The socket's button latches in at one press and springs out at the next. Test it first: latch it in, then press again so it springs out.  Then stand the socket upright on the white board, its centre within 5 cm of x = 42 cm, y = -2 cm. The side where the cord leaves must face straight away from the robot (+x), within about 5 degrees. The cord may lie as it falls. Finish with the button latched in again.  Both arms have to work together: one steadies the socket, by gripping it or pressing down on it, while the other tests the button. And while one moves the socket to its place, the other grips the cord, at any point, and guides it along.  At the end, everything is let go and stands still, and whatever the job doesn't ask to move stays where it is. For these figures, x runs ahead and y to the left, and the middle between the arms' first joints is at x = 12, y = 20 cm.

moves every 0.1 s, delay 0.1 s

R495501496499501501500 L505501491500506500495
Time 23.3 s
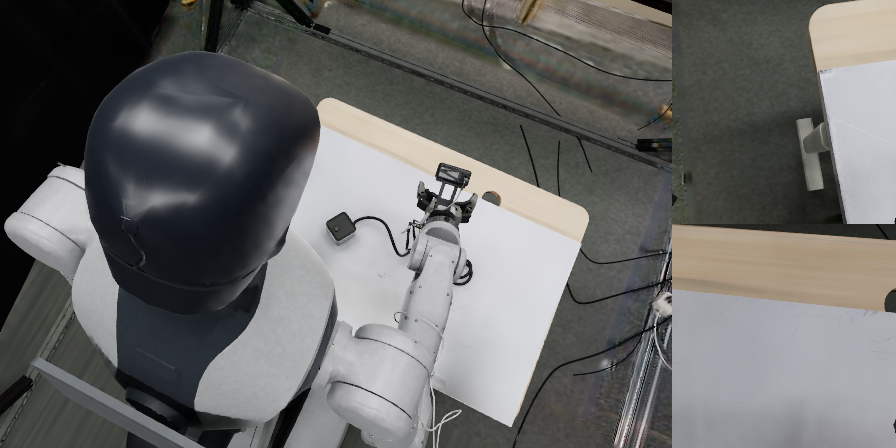C575 R566783349526558578595501468121e527744225 L459781404547559566582498444121e391742293

R491503492498503502500 L511502482500511501495
R481506485497505504500 L518505466500520502500
R474507480496506505500 L526507454500528501500
R470508477495507506500 L526509451500530502500
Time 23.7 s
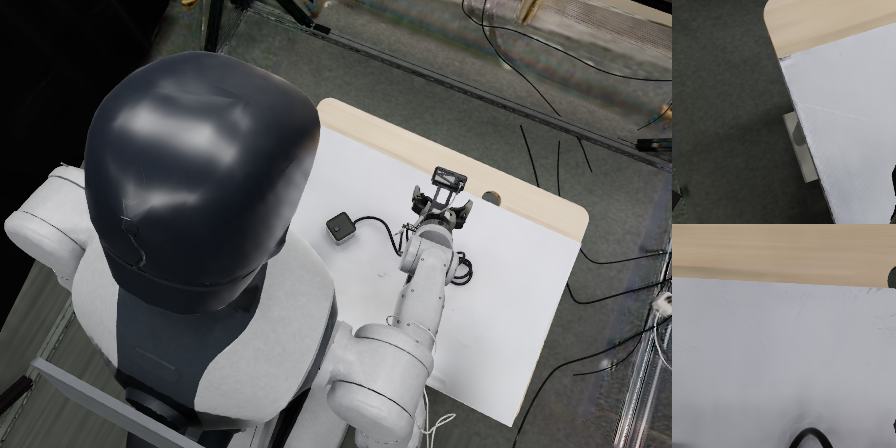C575 R562785345528561574593502463121e523744223 L466782393560559554567499426116e386741293

R470508477495507506500 L526509451501530502500
R470507478496507506500 L526508451501530502500
R470508478496507506500 L527508451500530502500
R470508477495507506500 L528506452500530502500
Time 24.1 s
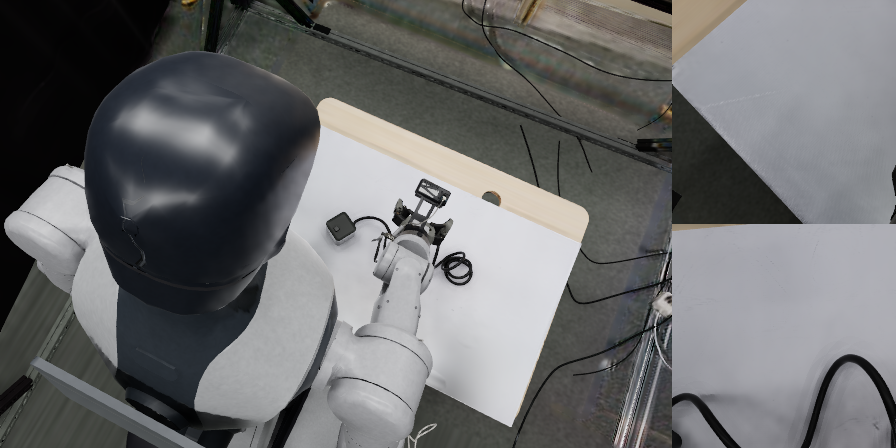C575 R551787336531568566588506452121e514743217 L477785372576560523529500404116e378738298

R470508477495507506500 L528506452501530502500
R470507478495507506500 L528506452501530501500
R470508477495507507500 L527507452500530501500e504495543
R470507478496507507500 L528509456501530502500e511495549
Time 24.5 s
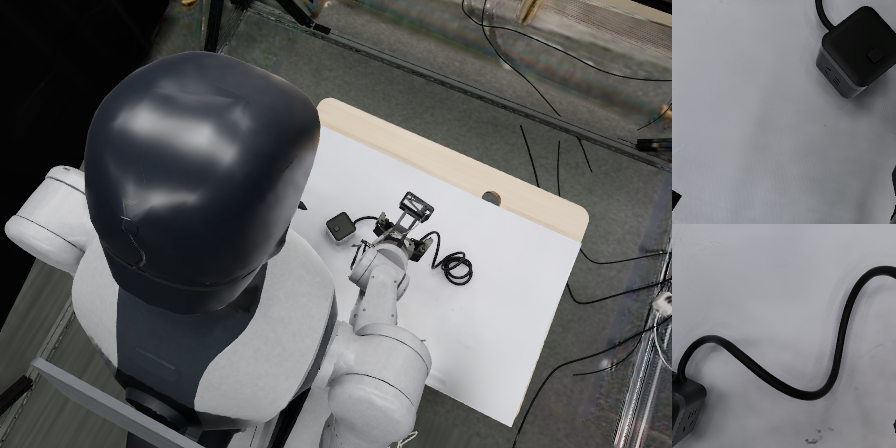C575 R540791327532575558581509443121e505740213 L489788351578562489485500401116e380738309

R471507478495507506500 L527513459502531503500
R474507480496506505500 L529516471501526501500
R477506483497505505500 L529518481500522501500e536488552
R484504487497504503500 L519516491501516502500e527485546
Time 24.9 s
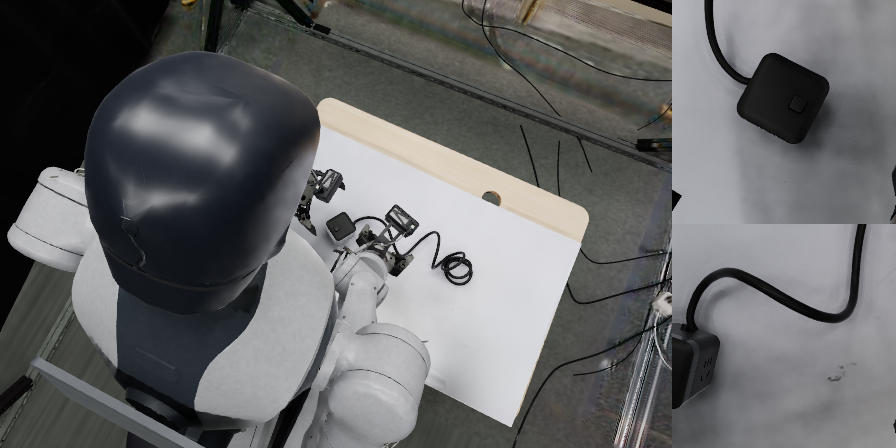C575 R531793319532580551575511435121e498737210 L499792336568563462451501413116e388737324

R489502492498502502500 L511512497502511502500
R494500497 L505506499501505501500
R498500499 L502501499
hold
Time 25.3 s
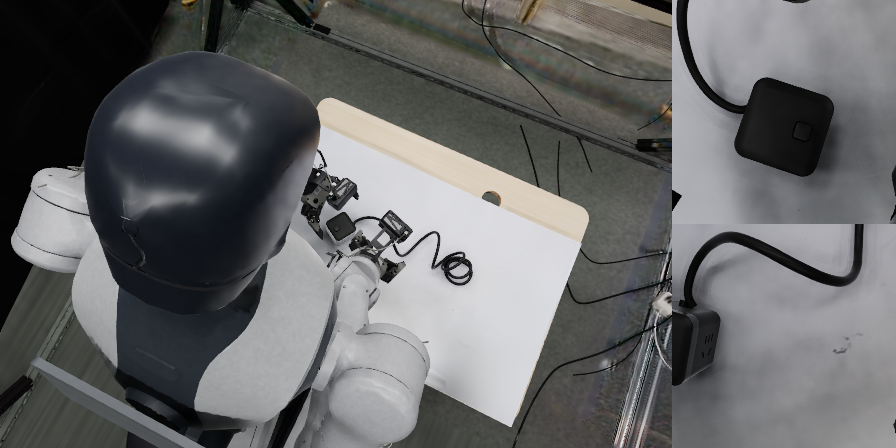C575 R527794316531582547573511432121e495735208 L504797333559564452437500422116e397733337

hold
R496502502 L495508505
R493504504500499501500 L491516509501500499500
R489507508499498501500 L493525507
R487509511499497501500 L499527501e508493513
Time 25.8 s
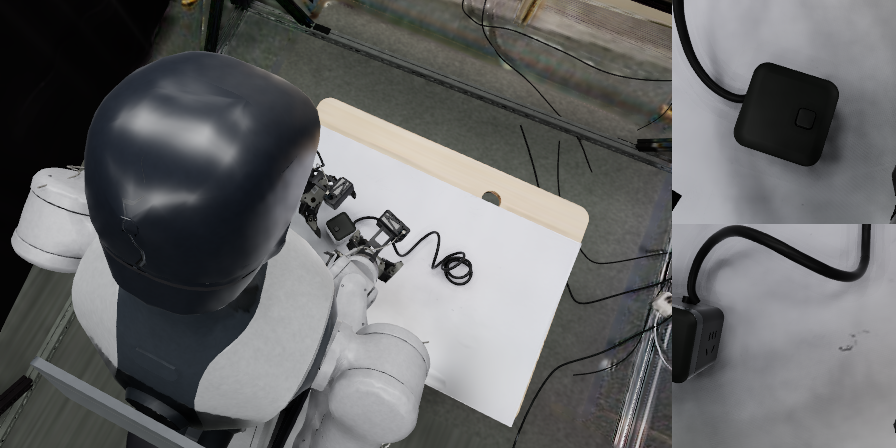C575 R525795316531583547573512433121e495735209 L503800335560564452437501423116e396733337

R485510513499496501500 L503526497500500501484e513492514
R486510512499496501500 L501526498501501501484
R491506508 L501516498501500501490
R491506507 L502512498
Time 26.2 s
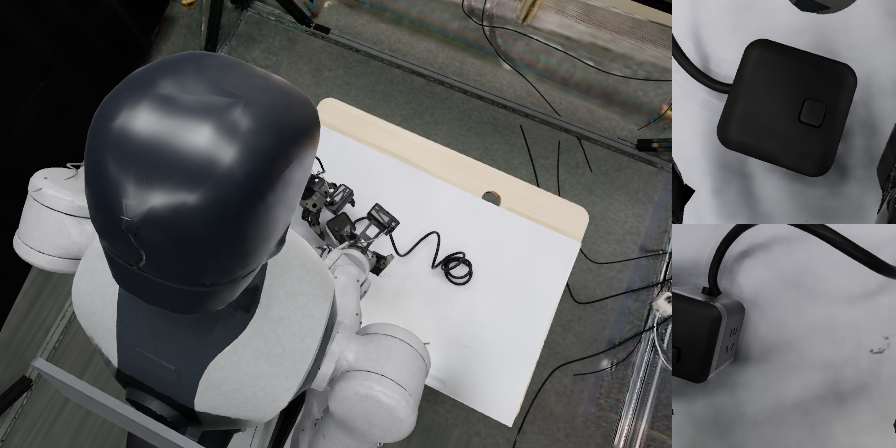C575 R520799320527584547576511436121e494738213 L503811335560564452437501422101e401731341

R490509508500498500500 L503511498e510495508
R491507507 L501509499e508493510
R494507505 L499504501500501500460
R495507505500499501500 L500501501500500500460
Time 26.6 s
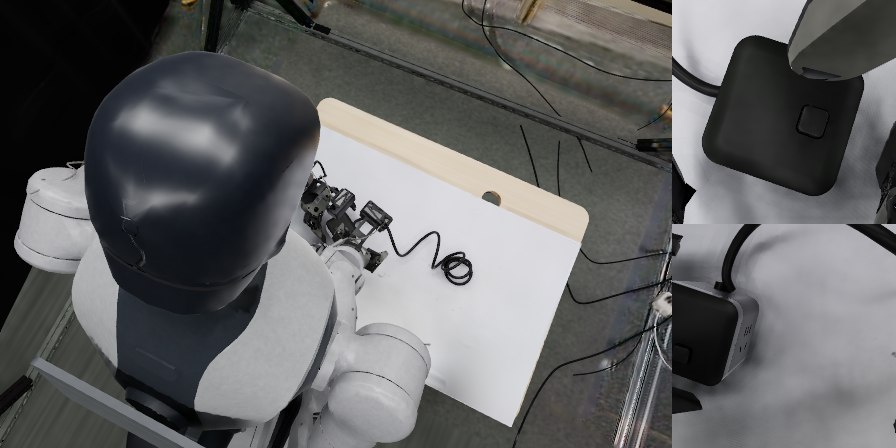C575 R517802323526584547577511437121e494738215 L504815334560564452437501422094e404730343

R495508503 L500500500500500500463
R497507503 L501499500500500500482
R498505502 L501499500500500500482e502494508
R499505502 L501499500500500500482e502493509
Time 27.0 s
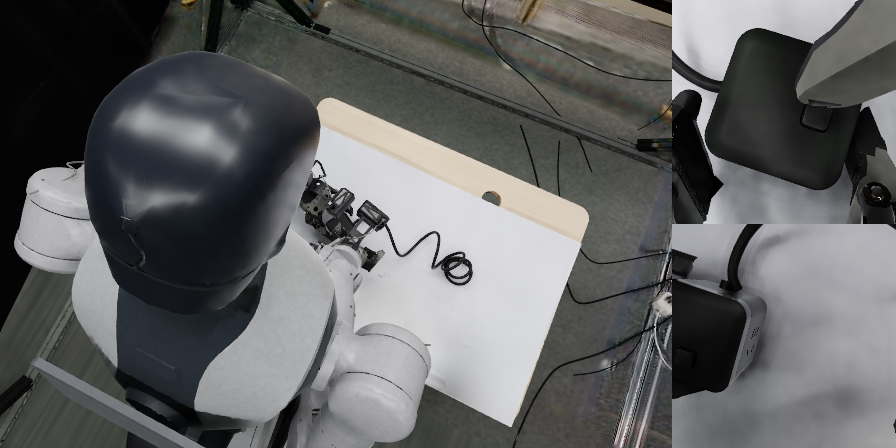C575 R515805324525584547577512438121e493739216 L504815334560564452437501422069e404729343

R499506502
R499507502
R500504502
hold
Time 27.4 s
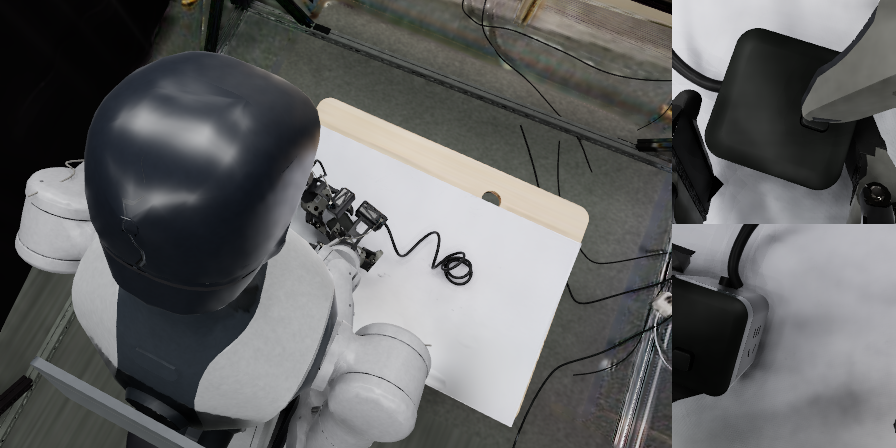C575 R514807324525584547577512438121e493739217 L504815334560565452437501422069e405728345

hold
hold
hold
hold
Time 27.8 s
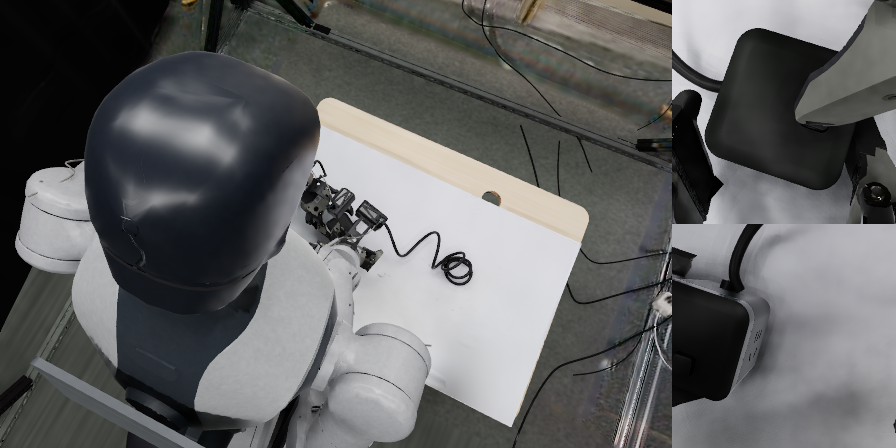C575 R515807324525584547577512438121e493739217 L504815334560565452437501422069e405728345

hold
R501504500500499499500
R502508499
R503510498
R503507499499499499500
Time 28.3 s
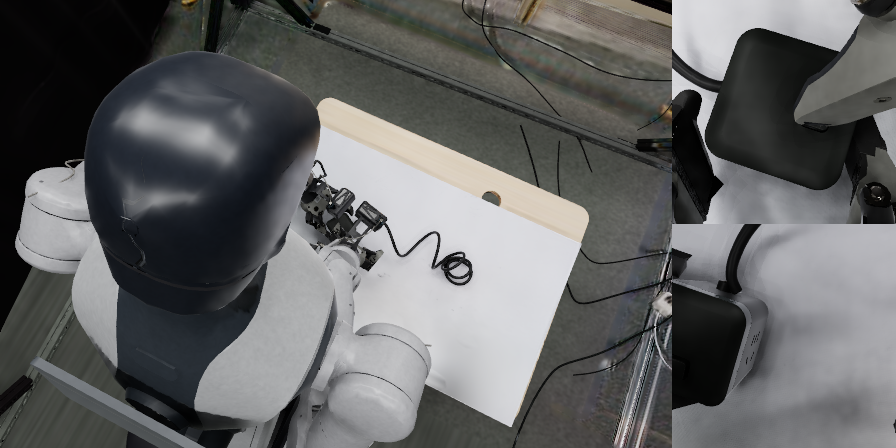C575 R515809324525584548578512439121e493739218 L504815334560565452437501422069e405728345

R501506499
R500506499
R500508497
R500509495
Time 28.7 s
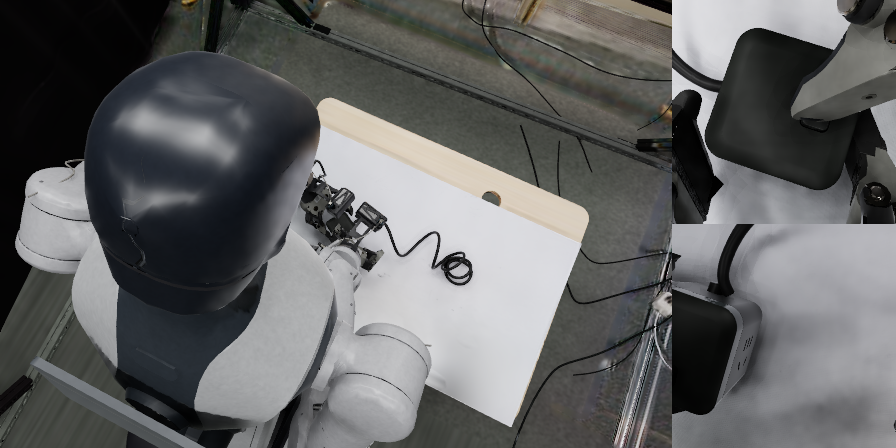C575 R515811325526584548579511439122e494740218 L504815334560565453437501422069e405728345

R500511492
R500512491
R500500500500500500500 L500499498
R500500500 L500499498
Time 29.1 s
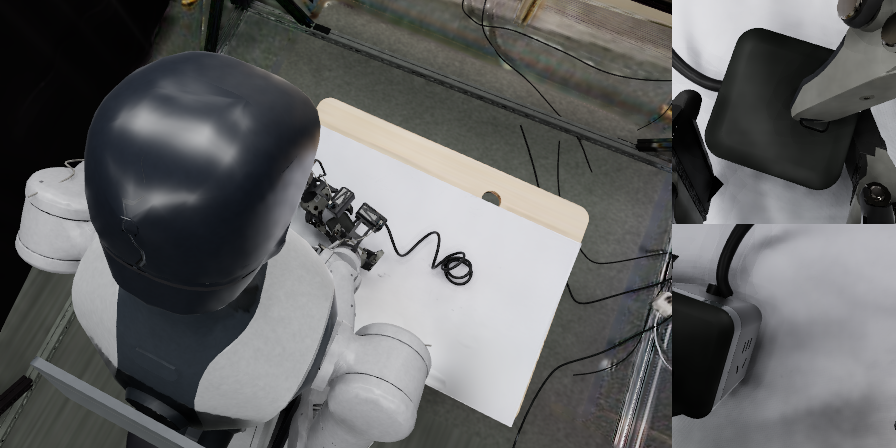C575 R515812325526583550579512439122e494740218 L504815335560565453437501422069e405728345

R500500499 L500499497
R500499498 L501500497
R500498498 L501500498
R500499498
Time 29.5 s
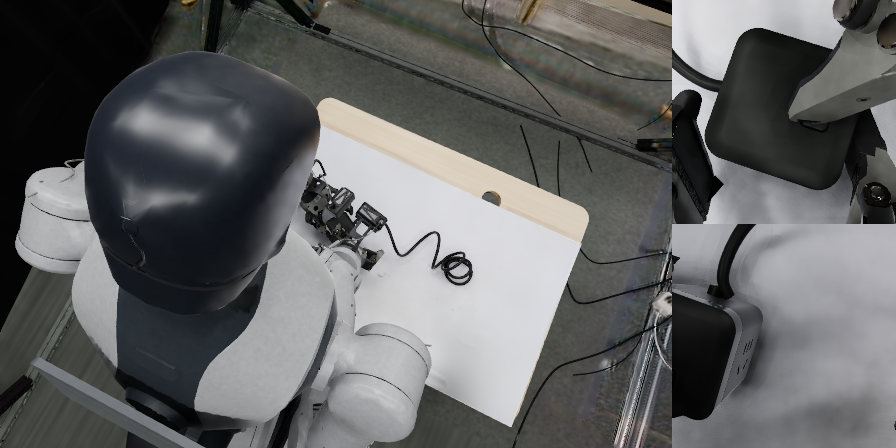C575 R515811325525583550579512439122e494740218 L504815335560565453437501422069e405728345

R498492498
R497484499 L499502502
R497487500 L499502502
R498495500 L499502502
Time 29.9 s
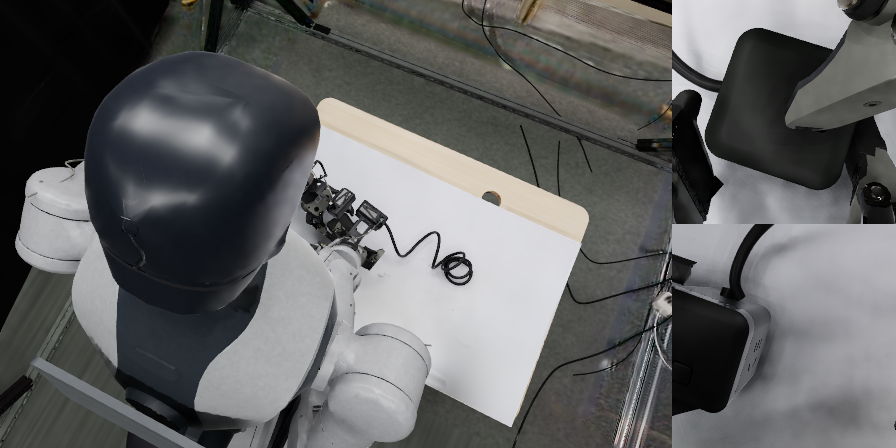C575 R515808325526583549579512439122e494739217 L504814334560564452437501422069e405728345

R499500498 L499501501
hold
hold
hold
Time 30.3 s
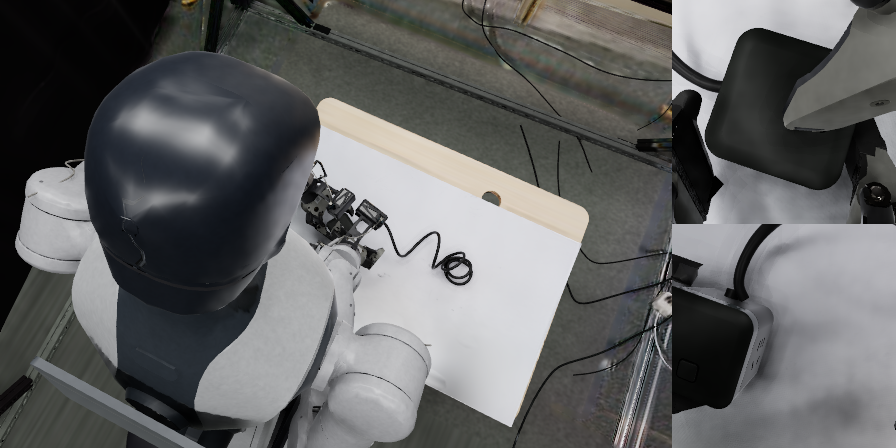C575 R515807325526583549579512439122e494739217 L504815334560565452437501422069e405728345

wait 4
R500504499
R501508498
R501511496499500501500
R503510496498501501500
R503508498
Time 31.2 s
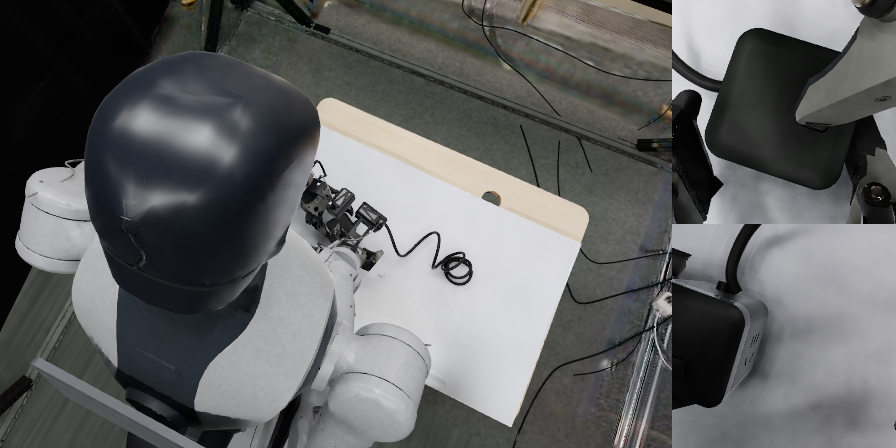C575 R515810324525584549578512439122e494739217 L504815334560565452437501422069e405728345

R502507500
R501507499
R501508498
R501509495
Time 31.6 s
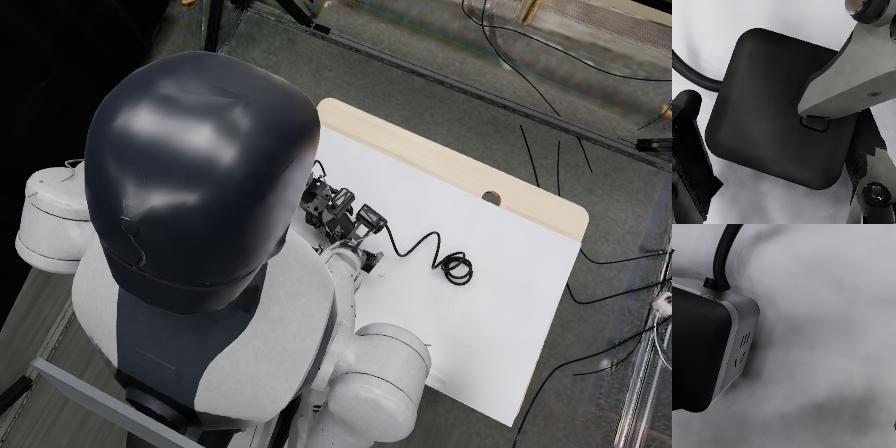C575 R515812324525584549578512439122e494739217 L504815334560565453437501422069e405728345

R501511493
R500500500500500500500
L500499498
L500499498
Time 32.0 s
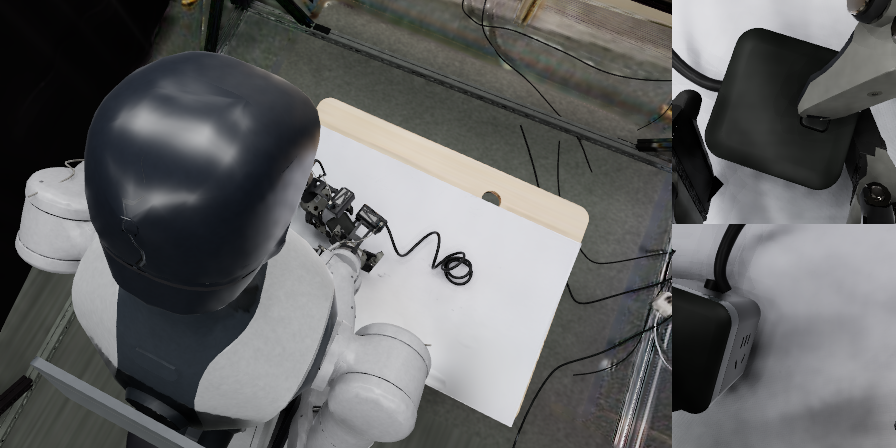C575 R515812324525583550578513439122e494739217 L504815334560565453437501422069e405728345

hold
R499492501
R499483501
R499486502
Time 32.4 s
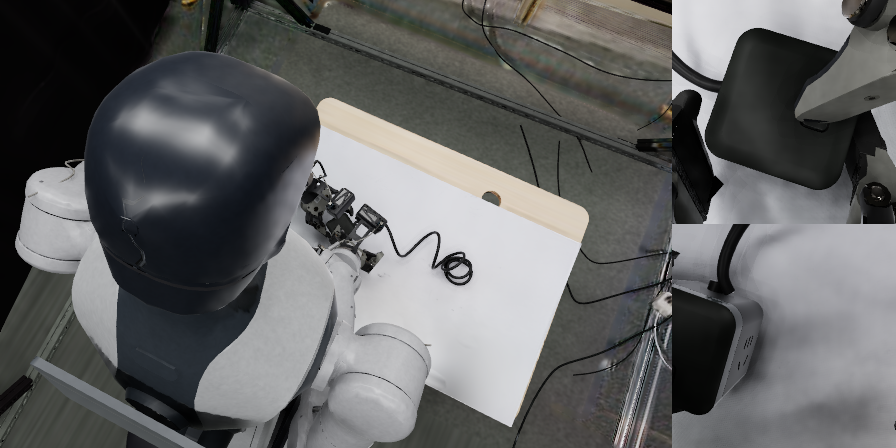C575 R515811324525583549578512439122e494739217 L504815334560564452437501422069e405728345

R500495501 L499502502
L499502502
L500502502
hold
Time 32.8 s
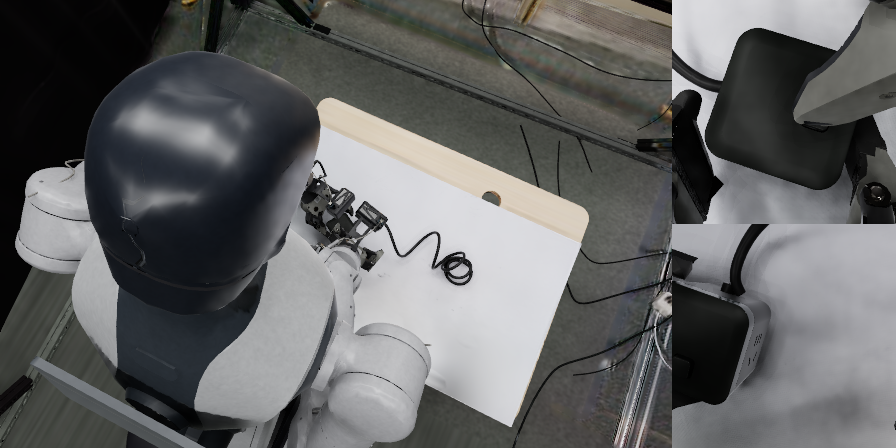C575 R515807324525583549578513439122e493739216 L504815334560564452437501422069e405728345

hold
hold
hold
R503490499500499500460
R506479497500497499460
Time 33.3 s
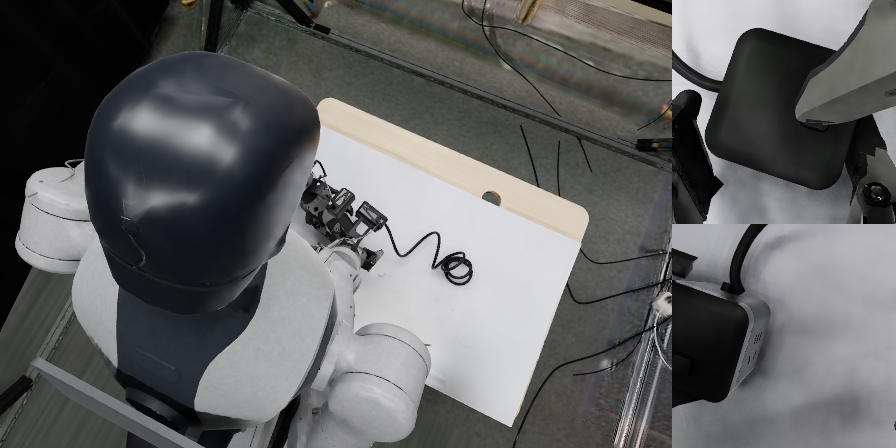C575 R515807324525583549578513439116e494739216 L504815334560565452437501422069e405728345

R520465494500493497460
R531458490499490497470
R551470489499490495482
R561486488499489495493
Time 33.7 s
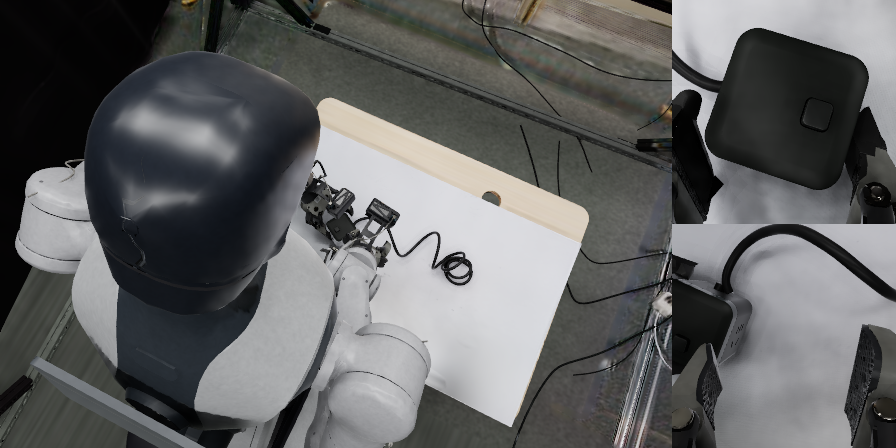C575 R523794321521584550585510448065e502738211 L504815334560565452437501422069e405728345

R567495487498489494500
R568496488498489494500
R560497489499491495500
R555498489499493495500
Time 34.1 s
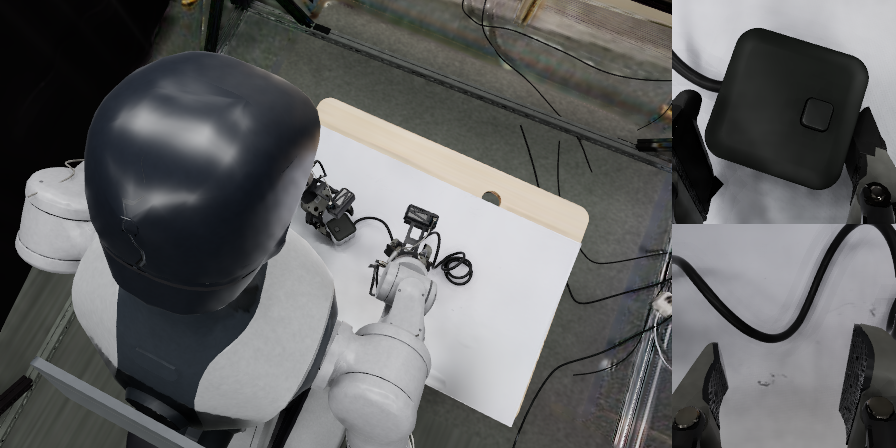C575 R546792316516584552593505463062e518737207 L504815334560565452437501422069e405728345

R538499493499495496500
R527499496499497497500
R512499499
R507499500
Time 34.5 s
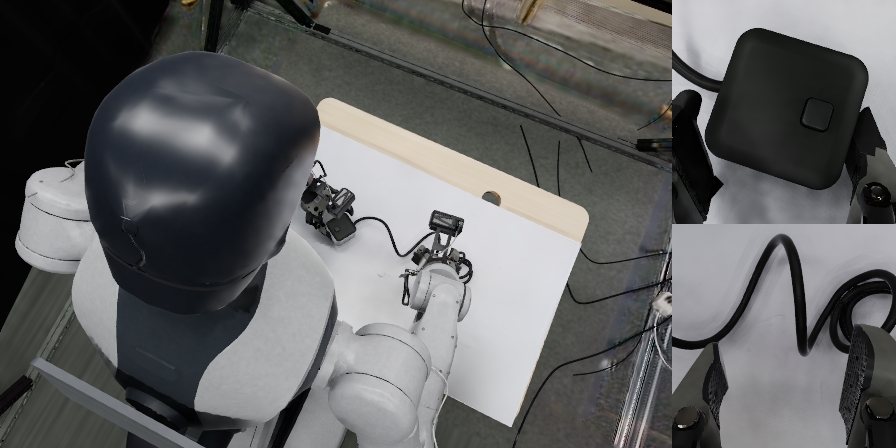C575 R559792313516584552595501470062e526735206 L504815334560565452437501422069e405728345

R502499501
R502499501
hold
hold
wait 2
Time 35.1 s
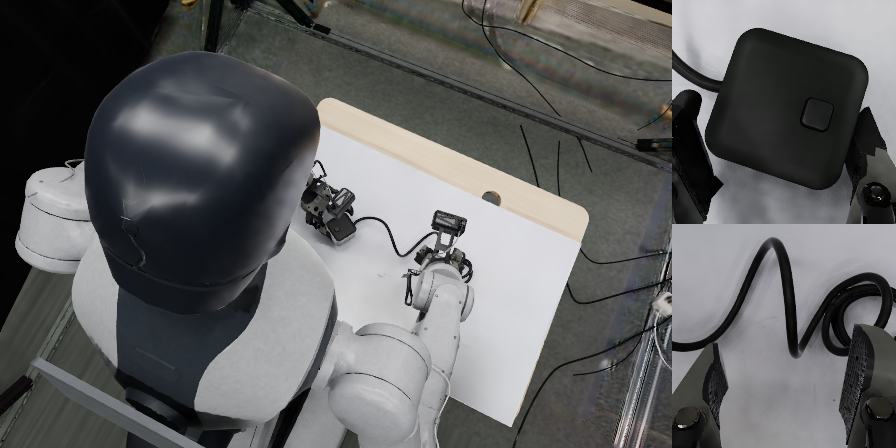C575 R560792313516584552595500470062e526735206 L504815334560565452437501422069e405728345

hold
R501507505500500500489
R503514509500500500489
R503521515500500500478
R504525518500500500483
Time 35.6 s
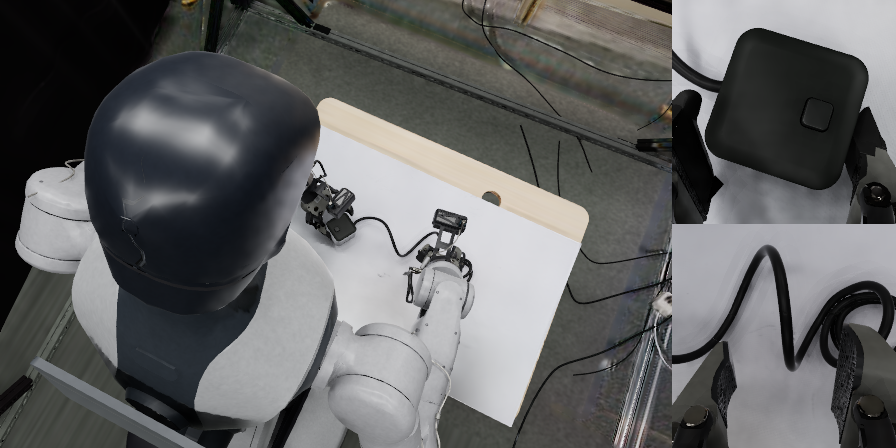C575 R562795315517584551595500469049e527737208 L504815334560565452437501422069e405728345

R502519515500499500470
R501512510500499500478
R500506506501500500472
R499504504501500500482
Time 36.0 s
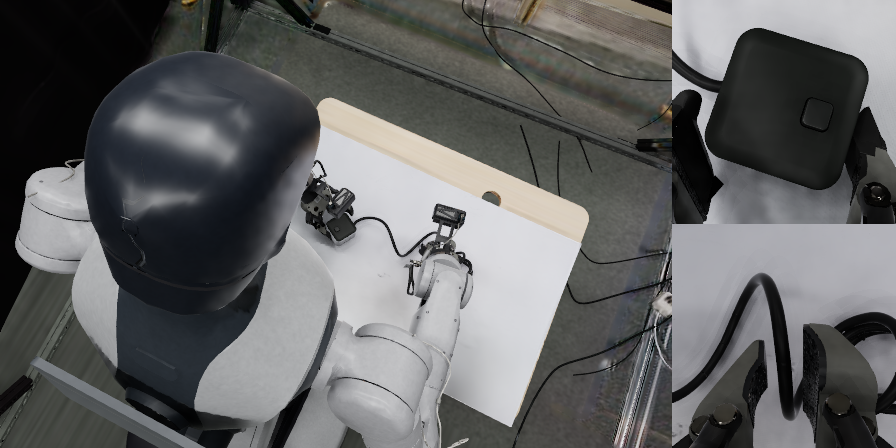C575 R563802320516584551595500470013e528739213 L504815334560565452437501422069e405728345

R498502502500500500494
R498501501500500500494
R498500501500500500494
hold
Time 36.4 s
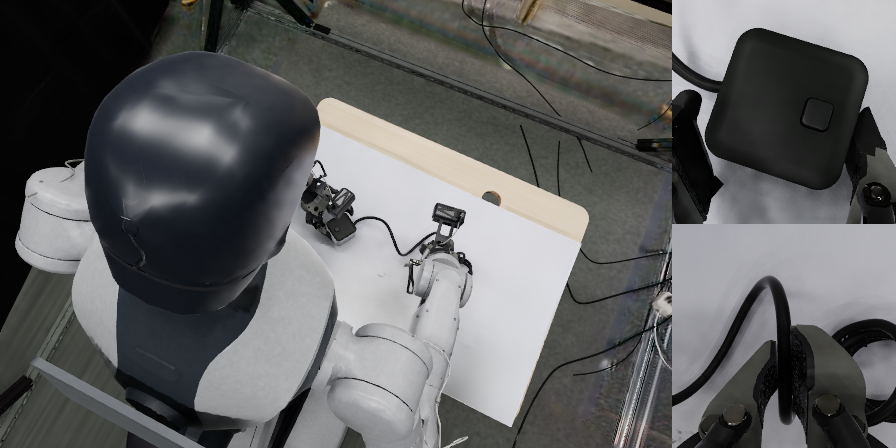C575 R563803321517584552595500470007e529740214 L504815334560565452437501422069e405728345

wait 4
R504495501500499500494 L503495498500499500490
R507491502500497500494 L506491497500498500490
R524489507500492500494 L519489490500493499490
R538489511500488500494 L530491485500488499490
R554492514500486498494 L542493474498485499490
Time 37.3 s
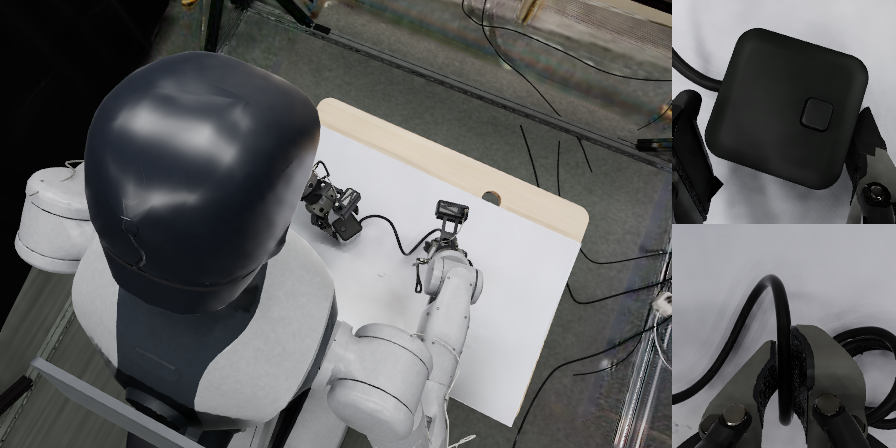C575 R565801322511584552597502476007e532739215 L507813334562566457441502419069e404729344

R558497516501483498494 L548496472498482499490
R559498518501483498494 L550497469498482499490
R556498517500483498494 L549498469498482499490
R546498516500485499494 L543500473498484500490
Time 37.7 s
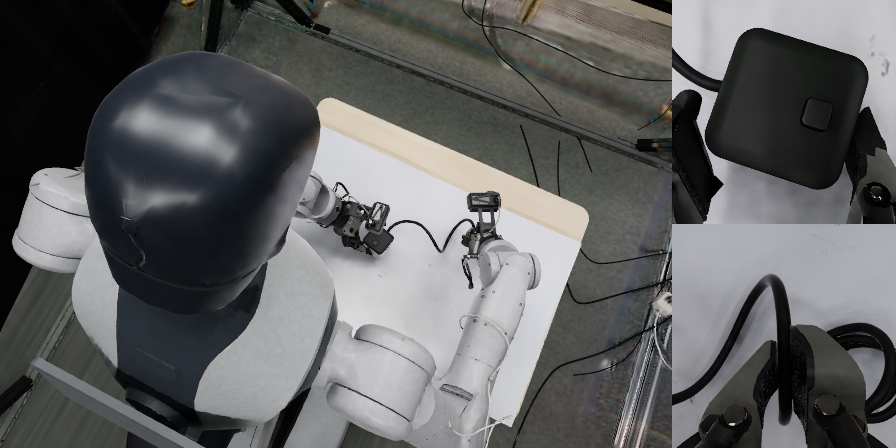C575 R587800329497584554600501505007e550736227 L529811324573565476467502406069e411736333

R539499514500487499494 L537503476499487500490
R526504510500491499494 L525506484499491500490
R518507506500495500494 L515509487499494500490
R508508502e513490508 L506511495500497501490
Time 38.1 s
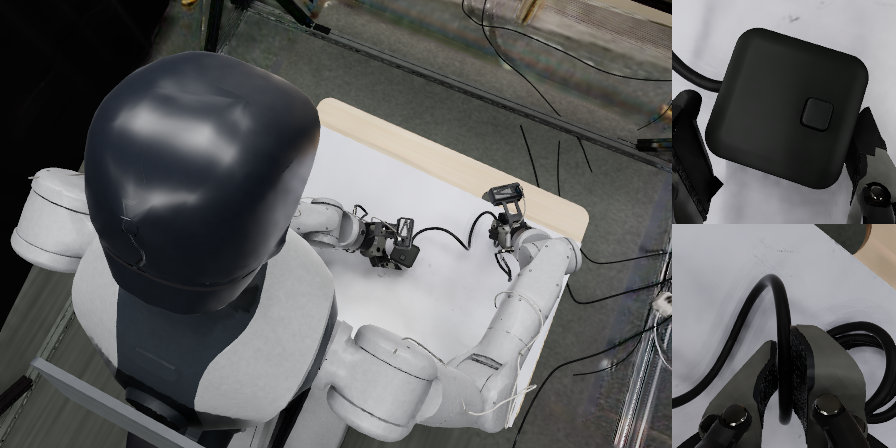C575 R599801334489584553598500521007e560732238 L542812316576564488483501402069e421739323

R504507501e511490501 L502509496
R503504498 L500505499
R503501498
R502500499
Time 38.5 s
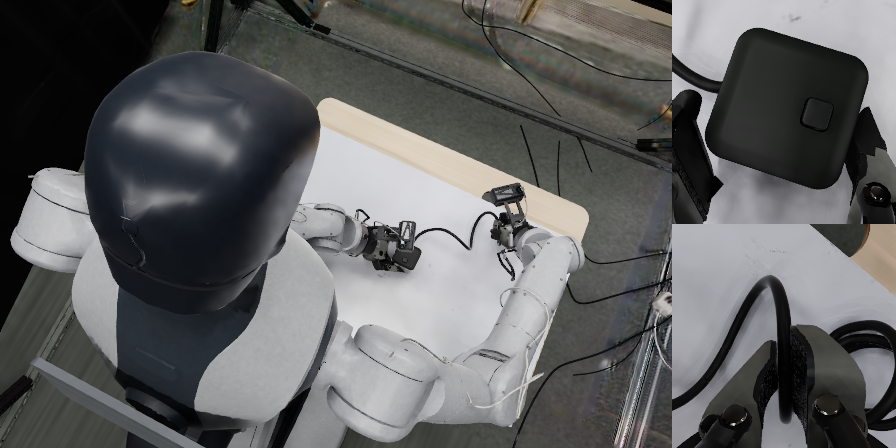C575 R600803335487584553597500524007e563729240 L543815315576565490486501401069e424739321

hold
hold
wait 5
R500499500500500500539
R500499500500500500539
